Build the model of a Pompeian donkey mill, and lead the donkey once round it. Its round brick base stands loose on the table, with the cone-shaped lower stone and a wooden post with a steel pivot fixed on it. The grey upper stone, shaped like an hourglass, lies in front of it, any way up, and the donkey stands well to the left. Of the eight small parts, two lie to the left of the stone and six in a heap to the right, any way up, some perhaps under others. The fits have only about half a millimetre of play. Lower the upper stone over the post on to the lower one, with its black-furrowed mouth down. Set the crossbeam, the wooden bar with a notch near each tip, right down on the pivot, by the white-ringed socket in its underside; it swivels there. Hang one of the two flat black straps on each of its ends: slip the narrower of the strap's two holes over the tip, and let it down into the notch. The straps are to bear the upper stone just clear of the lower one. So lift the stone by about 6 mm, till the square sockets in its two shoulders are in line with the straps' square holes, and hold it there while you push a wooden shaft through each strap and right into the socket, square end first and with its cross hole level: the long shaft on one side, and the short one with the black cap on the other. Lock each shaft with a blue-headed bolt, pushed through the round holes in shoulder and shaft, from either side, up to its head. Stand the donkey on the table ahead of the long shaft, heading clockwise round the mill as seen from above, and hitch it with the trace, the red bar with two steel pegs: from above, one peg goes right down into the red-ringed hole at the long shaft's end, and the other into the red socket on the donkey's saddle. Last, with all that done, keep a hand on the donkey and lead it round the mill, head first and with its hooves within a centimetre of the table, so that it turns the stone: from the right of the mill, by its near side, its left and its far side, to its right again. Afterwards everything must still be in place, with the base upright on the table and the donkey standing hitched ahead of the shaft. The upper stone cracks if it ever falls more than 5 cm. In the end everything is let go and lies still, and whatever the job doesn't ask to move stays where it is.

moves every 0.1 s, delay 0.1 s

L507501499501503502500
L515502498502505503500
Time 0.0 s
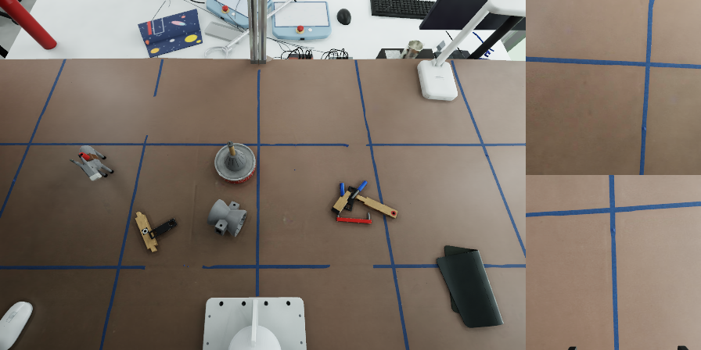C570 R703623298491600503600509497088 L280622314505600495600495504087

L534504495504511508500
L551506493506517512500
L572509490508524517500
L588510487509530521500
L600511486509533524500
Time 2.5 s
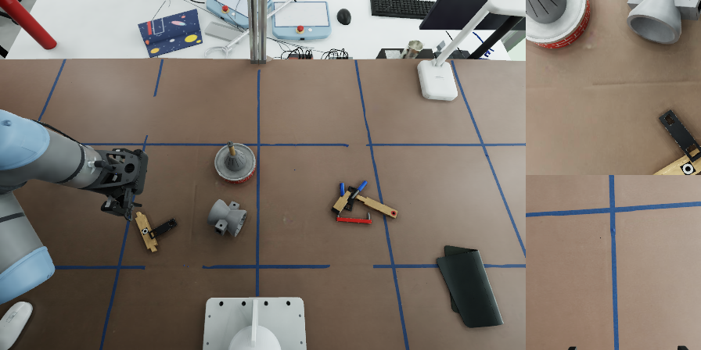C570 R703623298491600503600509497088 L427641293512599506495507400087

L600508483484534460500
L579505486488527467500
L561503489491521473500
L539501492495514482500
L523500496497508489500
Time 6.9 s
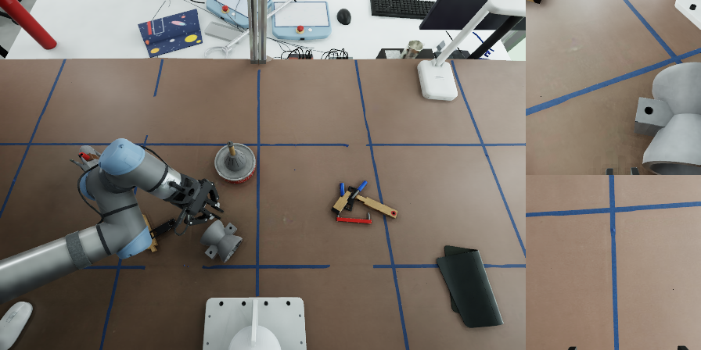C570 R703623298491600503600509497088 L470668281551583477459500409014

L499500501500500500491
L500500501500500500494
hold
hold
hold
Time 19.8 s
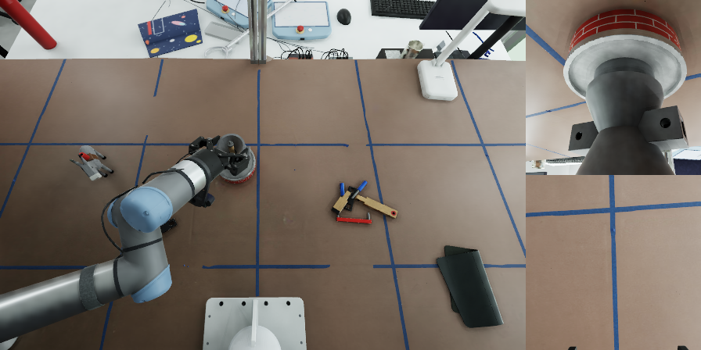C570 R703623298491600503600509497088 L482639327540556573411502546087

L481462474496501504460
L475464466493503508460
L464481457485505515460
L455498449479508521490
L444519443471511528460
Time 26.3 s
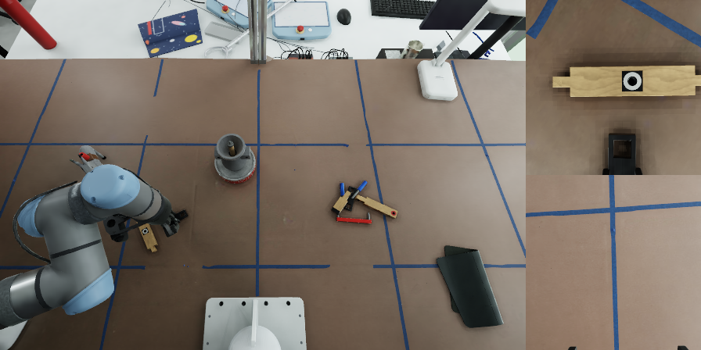C570 R703623298491600503600509497088 L434672278500600498449501586024

L502500501
L502499501
L502499501
hold
hold
hold
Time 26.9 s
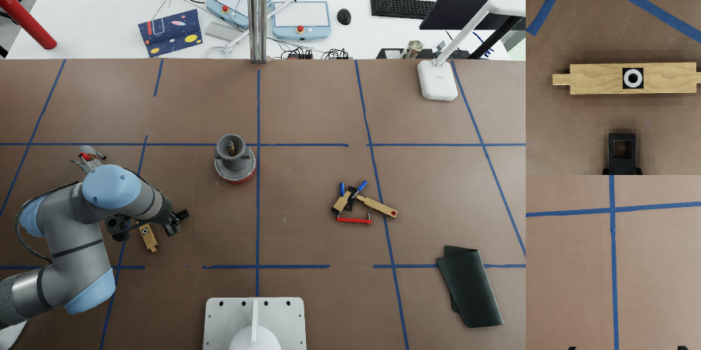C570 R703623298491600503600509497088 L435672278500600498450502586024

hold
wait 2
L499500500500499500516
L499500500500499500516
L499499500500499500516
L499499500500500500516
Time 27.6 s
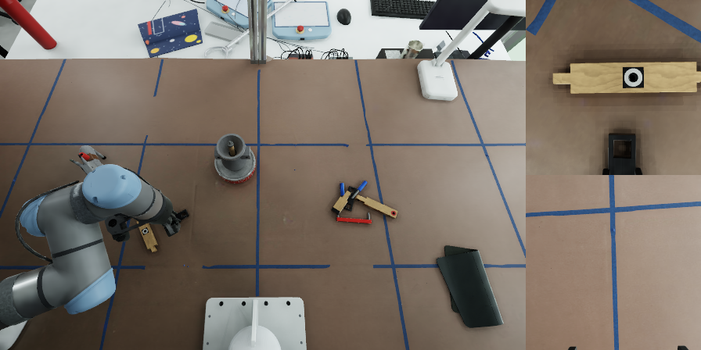C570 R703623298491600503600509497088 L435672278500600498449502586024

L499491500500500500516
L500483500
L496474500501493500500
L492467500501486500500
L482468500501469500500
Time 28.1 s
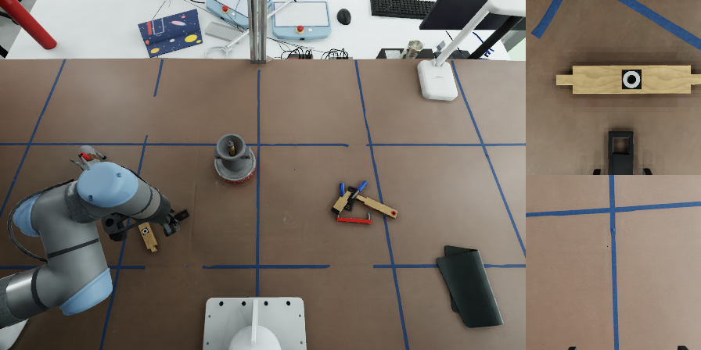C570 R703623298491600503600509497088 L435669278500600499448501585040

L474472500501455500500
L464480500501438500500
L457487500501426500500
L453492501501418500500
L450495501501413500500
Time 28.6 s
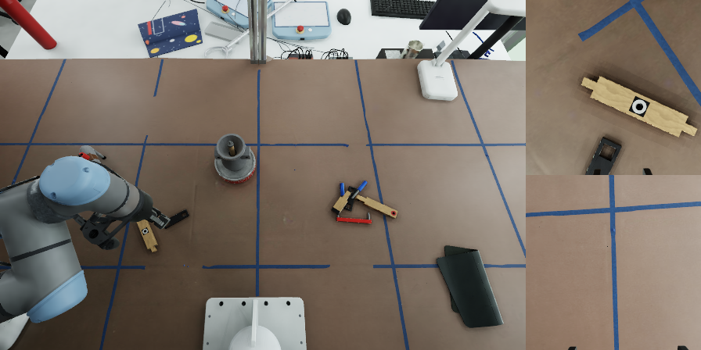C570 R703623298491600503600509497088 L426662279500600500413500549040

L452497501501417499500
L455498501501421499500
L463498501500436499500
L471499500500449499500
L481499500500467499500
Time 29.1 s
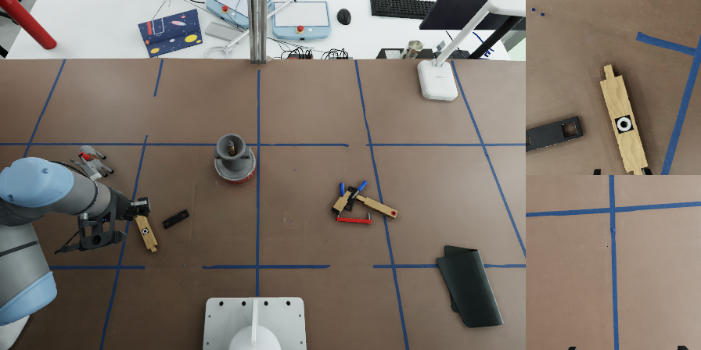C570 R703623298491600503600509497088 L412661279500600501405500469040

L489499500500480500500
L495499500500490500500
L498499500500495500500
hold
hold
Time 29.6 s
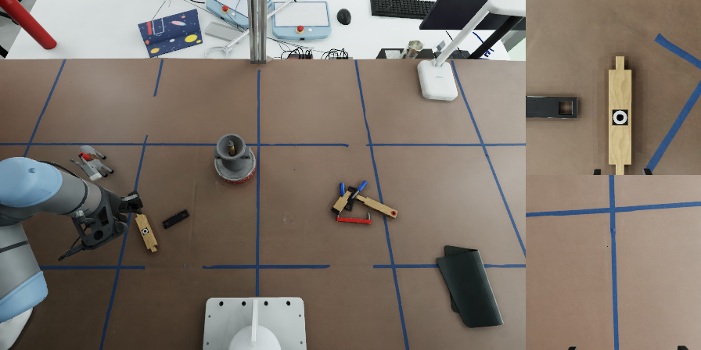C570 R703623298491600503600509497088 L408661279500600501415501448040

hold
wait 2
L504503494
L508507488
L514514478
L519520471
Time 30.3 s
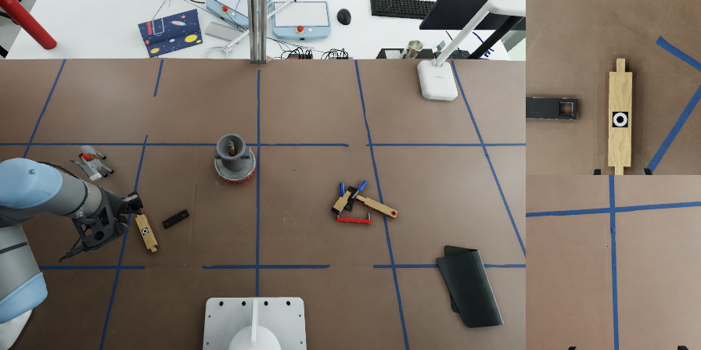C570 R703623298491600503600509497088 L409661278500600501415501447040

L517525474
L513528479
L508529486
L505527492
L503521496
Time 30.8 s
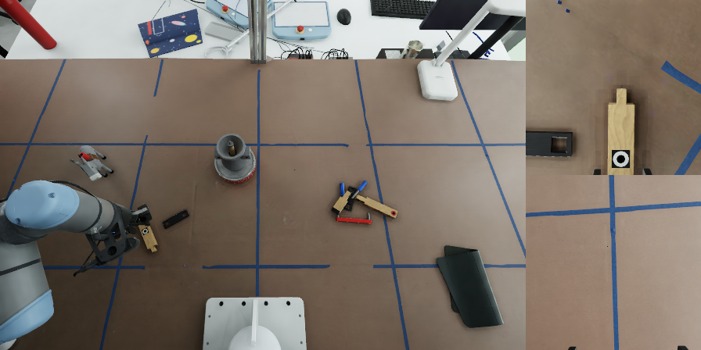C570 R703623298491600503600509497088 L413668272500600501415501447040

L502515498
L502509499
L502506499
L501504499
L501502499
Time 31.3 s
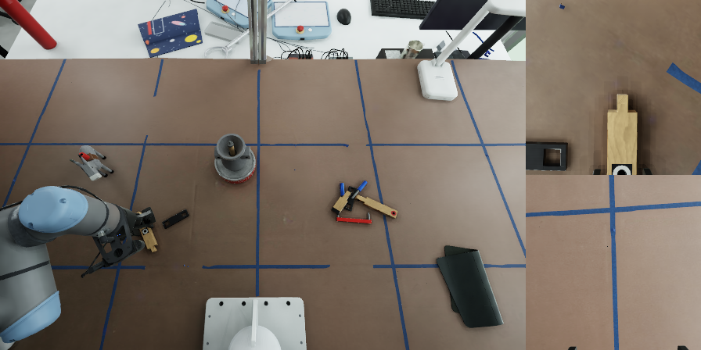C570 R703623298491600503600509497088 L413672271500600501415501447040

L501501500499501500460
L500500500499501500460
L500499500499501500460
hold
L499499501500500500468
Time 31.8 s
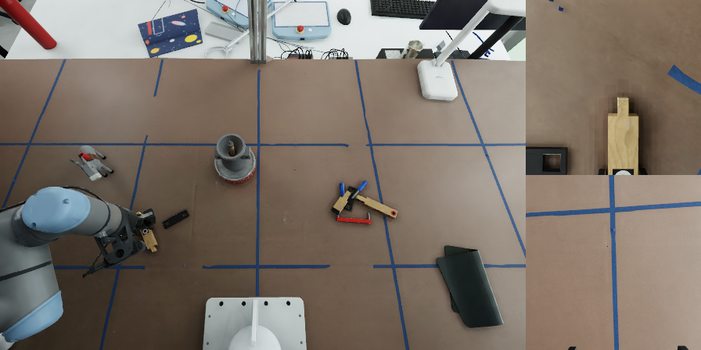C570 R703623298491600503600509497088 L414673271500600500415500448029

L499499501500500500474
L500499501501499500474
L500499500500499500474
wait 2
R492499500500499501462 L500495500
R484497499499498503462 L500490500
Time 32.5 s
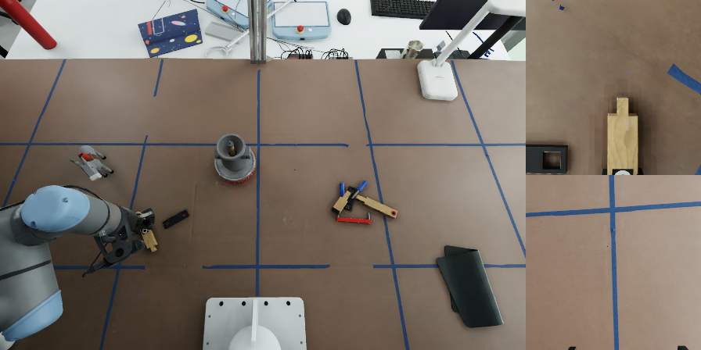C570 R703623298491600503600509497088 L414672271500600500415500448025

R462493499498494506462 L504478501501501498490
R444490497497492509490 L509467502502502497490
R422486497497488513478 L524456505504504490490
R405482496497486516493 L539448507506506485490
R393480496497485518500 L560444512509510477490
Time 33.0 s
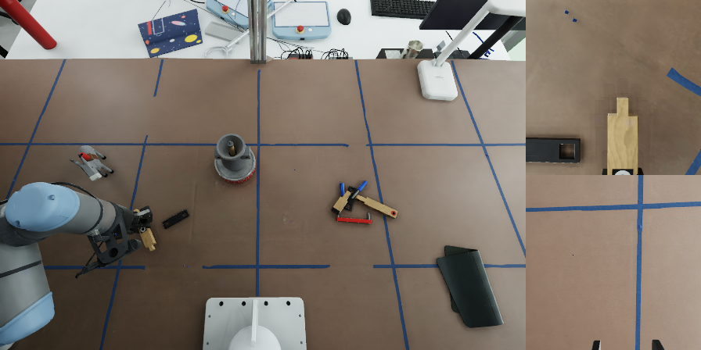C570 R691621297484599500599516503050 L416665271504600502414504449025

R387479495497484520500 L576442515512512470490
R384479493497484521500 L589441518515514465490
R383478492497484522500 L597441519517515462490
R383478491498484522500 L602440520519514461490
R382478490498485523500 L602442520521514461490
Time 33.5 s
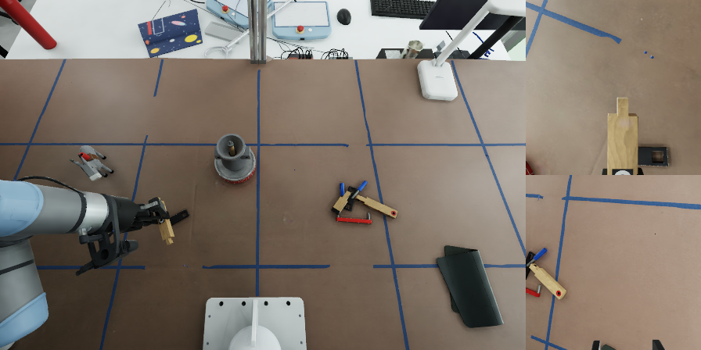C570 R657615296465593493592536518050 L439648276535593512415536462025

R383478490499485523500 L603442519522513461490
R383478489500486523500 L603442519523513461490
R383478488500486524500 L603441519524512461490
R384479487500486524500 L603441519525511462490
R390480487501487524500 L602441519526509462490
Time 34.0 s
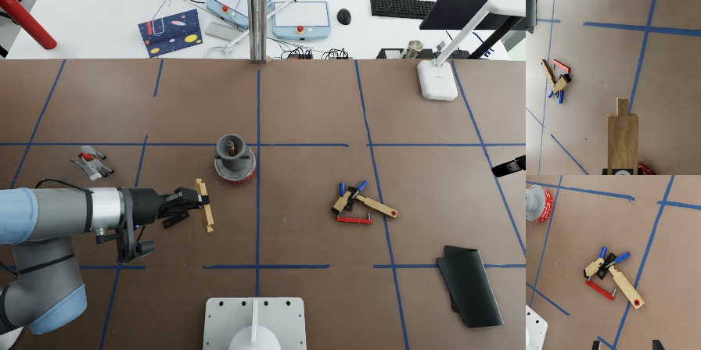C570 R622609294445582486577556530050 L470630283570567524434574485025

R413484487500489520500 L577455514520506471490
R410483487501489521500 L577455514520506471490
R404482488501489525500 L579454514521505471490
R396480489501489529500 L587450516524504468490
R389478491501489534500 L594446517526503466490
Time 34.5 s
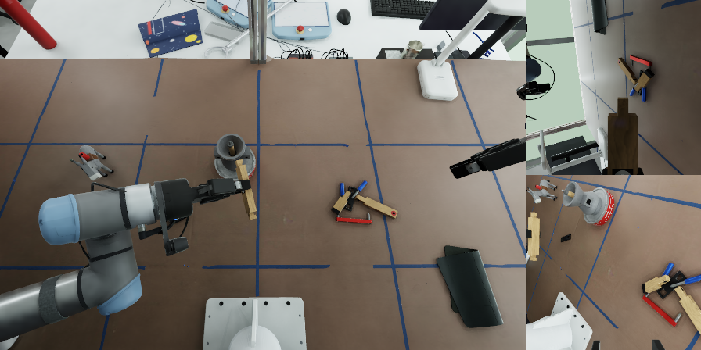C570 R595604291431570480560570539050 L496615288590533530463592509025

R383476491501489539500 L598443517528502464490
R385475492500489540500 L593445516526501466490
R390475492500490540500 L587448515525500468490
R410478492499492534500 L570458512520499474490
R431482493499494527500 L555466509516499479490
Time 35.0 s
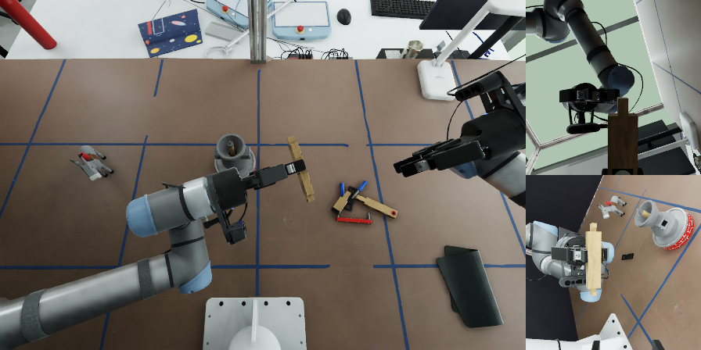C570 R563598290414543474528585545050 L524599294595492531497593536025

R456488495499496517500 L536478505510499486490
R474493497499498510500 L522487502506500491490
R486496498500499505500 L512493500503500495490
R493498499 L507497499
R497499500 L504499499
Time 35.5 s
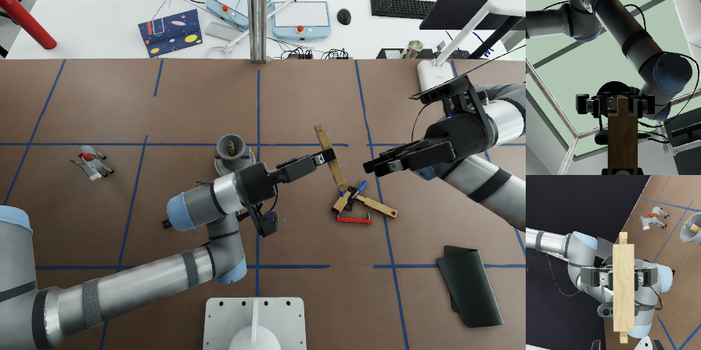C570 R550594289408527470511588545050 L534592296592474530510588546025

L503500499
L502500499
hold
hold
hold
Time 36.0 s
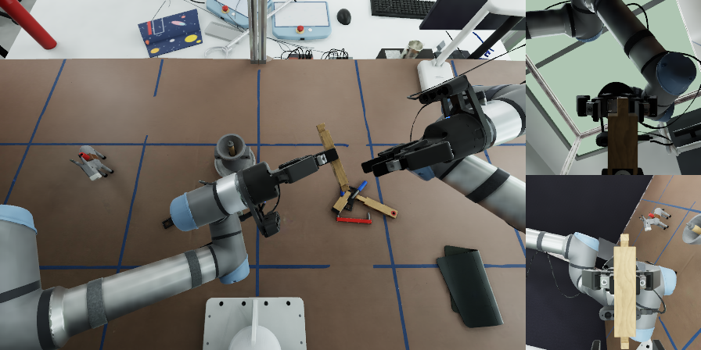C570 R549594289408526470510588546050 L535592296592473530511588546025

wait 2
R494500502
R489499504
R479499506
R471499508
R469501505
R468503502
R471504498
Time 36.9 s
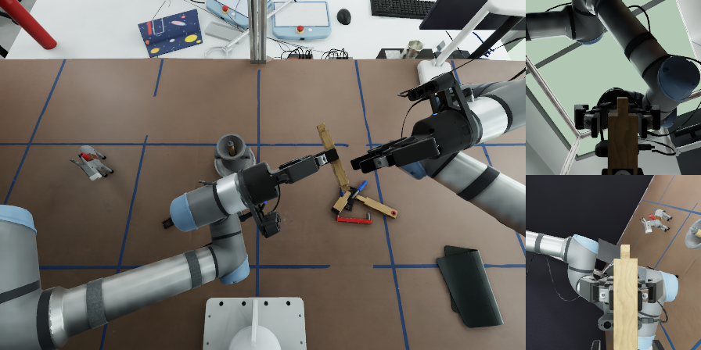C570 R543594290408526470510588546050 L535592296592474530510588546025

R474505496
R481504496
R486502496
R492501497
R495500498
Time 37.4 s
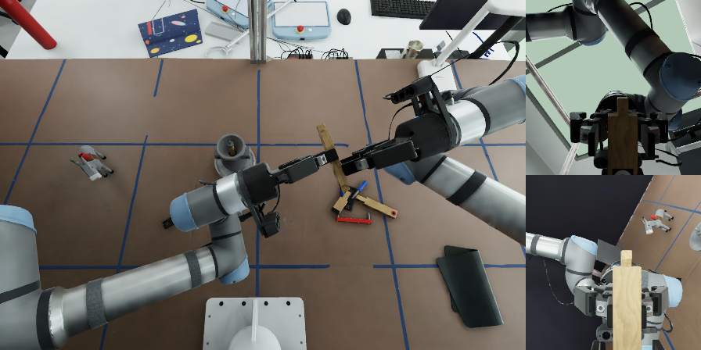C570 R536596290408526470510588546050 L535592296592474530510588546025

R497500499
hold
R499499500500499500460
R500499500500499500460
R500499500500499500460
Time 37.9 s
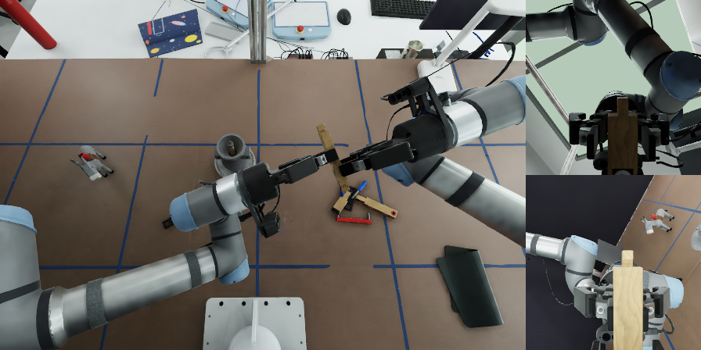C570 R535596289408526470510588546050 L535592296592473530511588546025

hold
R501501501500500500466
R501500501500500500475
R501500501500500500475
R501500501500500500475
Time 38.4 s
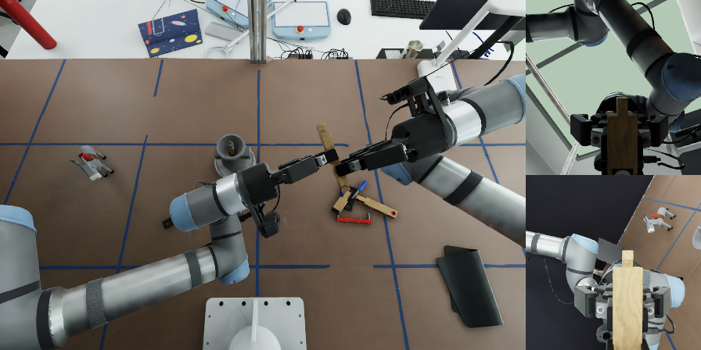C570 R535596289409526469510588546026 L535592296592473530511588546025

L500501501500500501520
L500501500500500501520
L500501500500500501520
L500501500500500500520
L494502498500500500520
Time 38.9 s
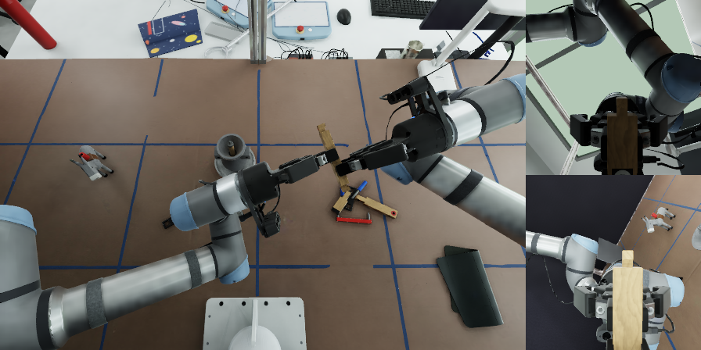C570 R535596289409526469510588546026 L535592296592474530510588546033

L489502496500500500505
R500500500501500500490 L476506492
R500500500502500499490 L464509489499500502500
R491504498506499495490 L446514488497500509500
R482508495510498491490 L431518487495500515500
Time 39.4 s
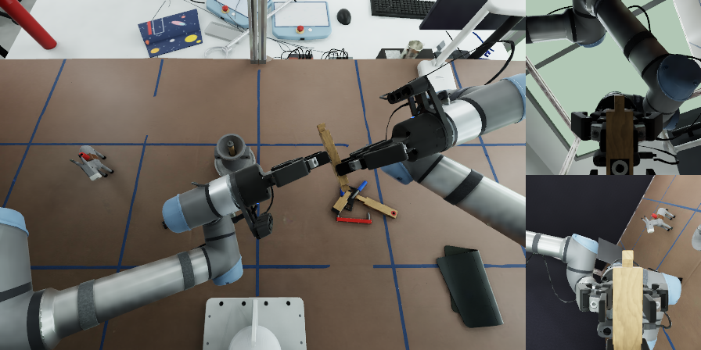C570 R535596289409526469510588546026 L530593295592475530509588546045

R464516492517495484490 L416521489491500526500
R448524488523492479490 L404522493488500535500
R440528495527489475490 L396522497486500543500
R449525497524489477490 L418516498488500535500
R448527505525487475490 L414516499487500538500
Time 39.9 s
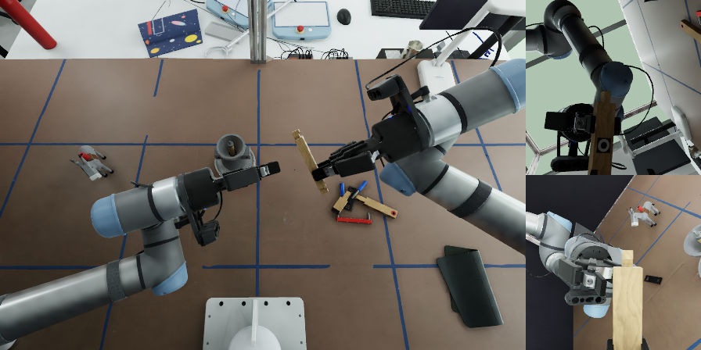C570 R524600288416546472521576562026 L506600293595504531484591538045

R460522505520488479490 L438511499490500528500
R458523519522486475490 L429513499489499533500
R467519518518487479490 L447509499492499525500
R461523532523483473490 L433512500489499531500
R456526545525479468490 L421515500487500537500
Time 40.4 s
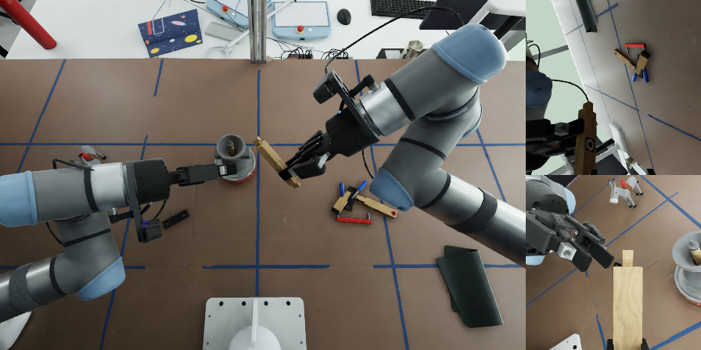C570 R511607293433570477528553580026 L485605293588539529454584528045

R450530557528474462490 L406518500485500544500
R447532564528471458490 L394520500483500549500
R447533569526468456490 L387521499482499552500
R453533563522470459490 L383520499482499554500
R458532556517473463490 L382519498481499554500
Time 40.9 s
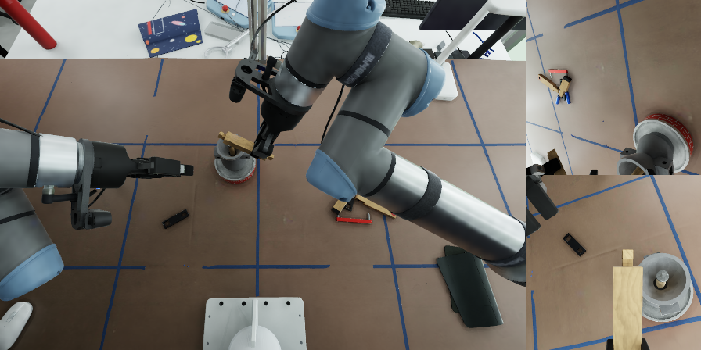C570 R495617311469594489519518596026 L458611294560578520420557517045

R468530541512479472490 L389517497482499550500
R476529530508485479490 L396515497483499547500
R484524517505491487490 L416511497486500538500
R490520509503495493490 L434507497489500530500
R493514504501497496490 L457504497493500519500
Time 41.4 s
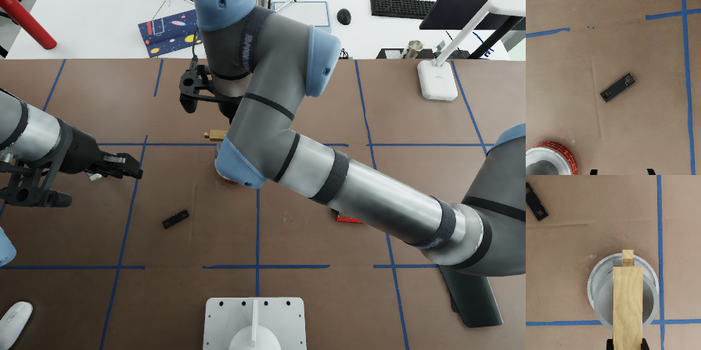C570 R487625323498600498501502600026 L426617294513599505401513509045

R495509501 L474501498496500512500
R496505500 L487500499498500506500
R497503499 L494499499
R497502499 L498499500
R497501499
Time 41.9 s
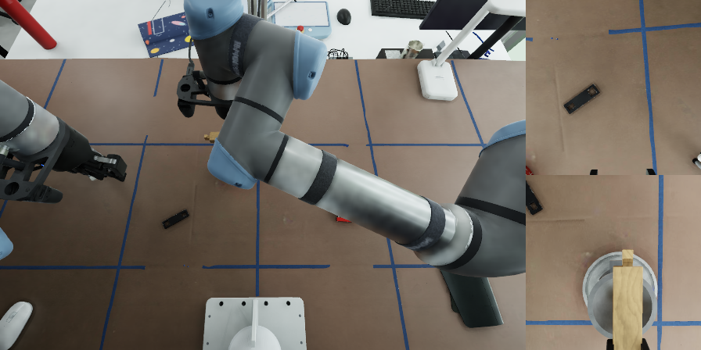C570 R486628324501600498500502600025 L417618293500600500400500509045

R498501499
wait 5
R501500500
R501501500499500501490
R501502499498499501490
R501503499
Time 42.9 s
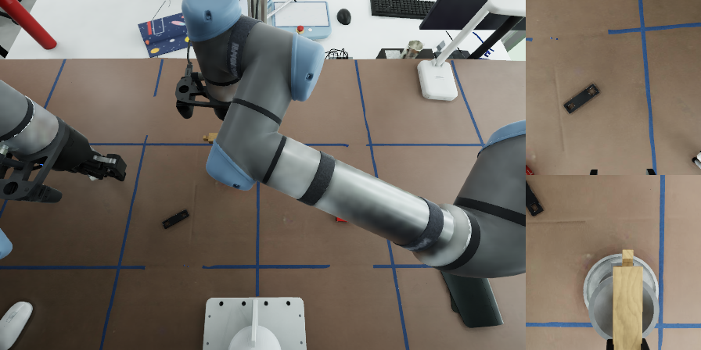C570 R485628324501600498499502600025 L417618293500600500400500509045

R502504500497499502490
R502504501497499502490
R502505502497499501490
R502504502
R502503502
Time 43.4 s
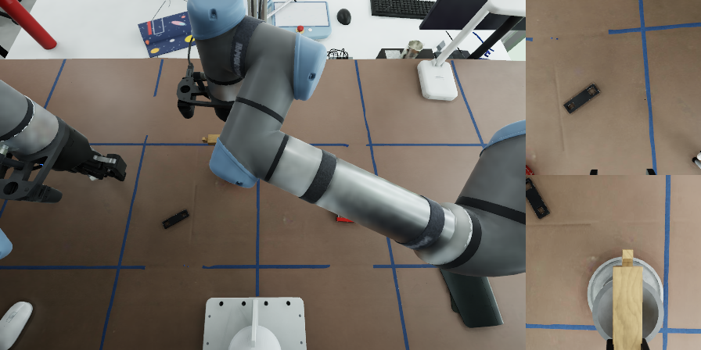C570 R485629323499600495498505600026 L417618293500600500400500509045

R502503502
R501502502
R501502502
R501503501
R500503501
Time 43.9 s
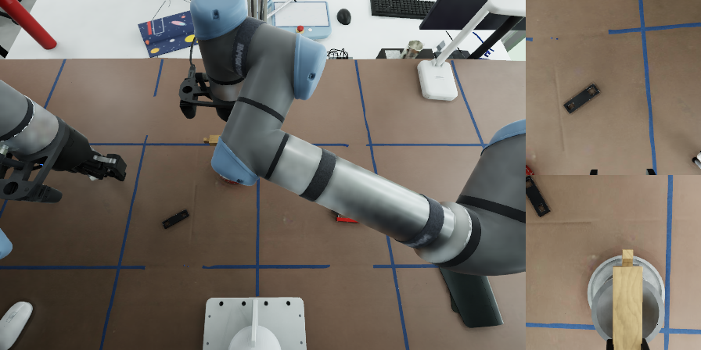C570 R485630323499600494498506600026 L417618293500600500400500509045

R500503500
R500503500
R500504500
R500503499
R500504499
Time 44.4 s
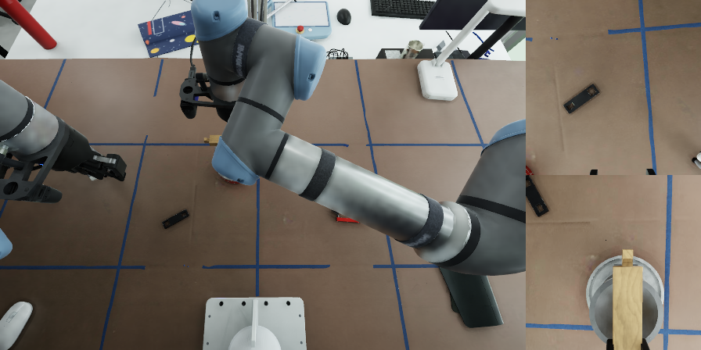C570 R485631324499600494498506600026 L417618293500600500400500509045

R500504499
R500505499
R501505499
R501505499
R501505499
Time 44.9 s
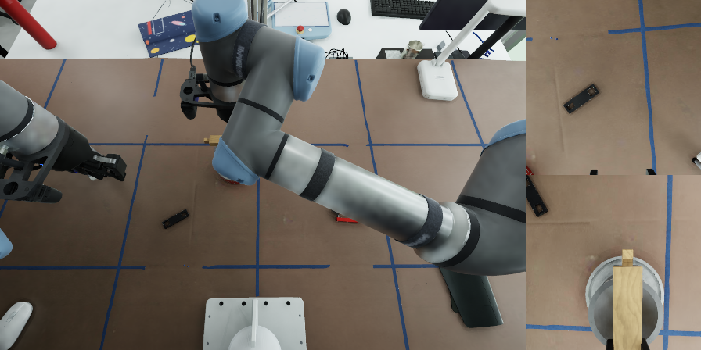C570 R485632324499600494497506600026 L417618293500600500400500509045

R501506499
R501506499
R501505499
R501504499
R501503499
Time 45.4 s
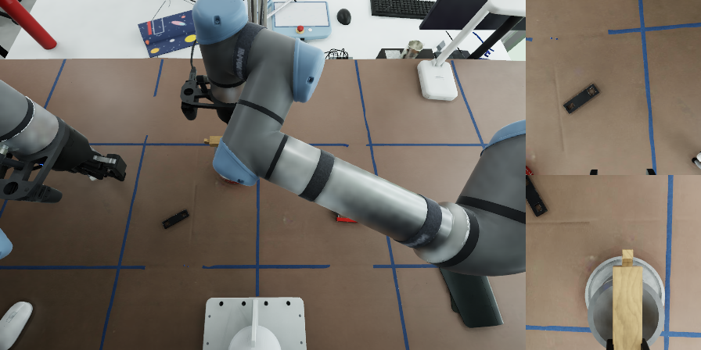C570 R485633324499600494497506600026 L417618293500600500400500509045

R501502499
R501502499
R501502499
R501502499
R501502499
R501502499501500500521 L502504498499494502492
R501502499501500500521 L504508497499488503492
R501501499501500500521 L508518494497473508492
R501500499501500500521 L513526491497460512490
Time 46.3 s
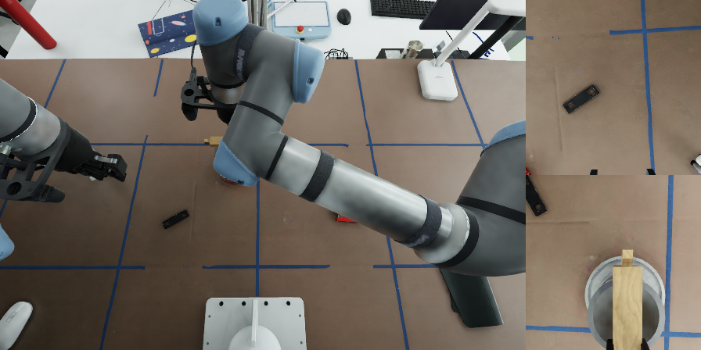C570 R485633324499600494497506600029 L417619293499600499400499505043

R502492498500500500513 L517537487497444518500
R503485498 L521545484498433523500
R515481500500497500480 L523550481501425527500
R528479502500494500480 L525553480504421531500
R551490505500489501480 L525555479509420534500
